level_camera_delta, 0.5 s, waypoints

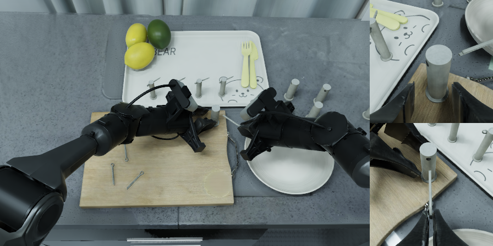R 126 632 360, -53 72 46, 64 -2 76, 3. L 48 661 404, 77 52 36, 43 -1 -90, 31. Camera 705, 0 86 51, 100 1 0

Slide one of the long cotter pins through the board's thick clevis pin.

R496495503500499501497 L510507503501501501501
